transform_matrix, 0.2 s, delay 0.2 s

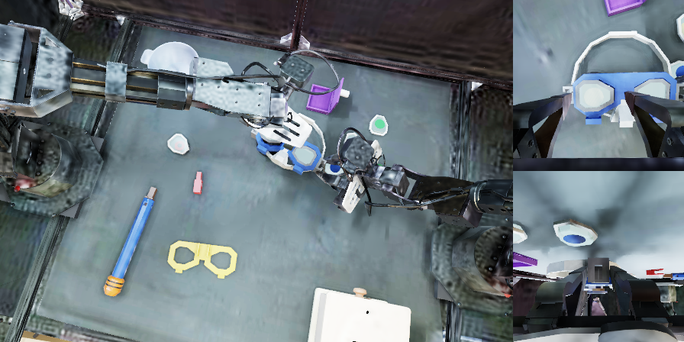R 123 -116 45, 26 75 -61, -95 32 0, 26. L 169 4 89, 26 -13 -96, -35 -93 3, 60. Camera -101 -10 727, 26 5 -96, 21 -98 1
right matrix: -0.197 -0.946 0.256 0.123 -0.572 0.323 0.754 -0.116 -0.796 0.002 -0.606 0.045; gripper: 0.026
left matrix: 0.897 -0.355 0.264 0.169 -0.330 -0.934 -0.134 0.004 0.294 0.033 -0.955 0.089; gripper: 0.060

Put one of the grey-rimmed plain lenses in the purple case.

right matrix: -0.197 -0.947 0.256 0.123 -0.572 0.323 0.754 -0.116 -0.796 0.002 -0.605 0.045; gripper: 0.000
left matrix: 0.900 -0.354 0.256 0.168 -0.340 -0.935 -0.098 0.009 0.274 0.002 -0.962 0.073
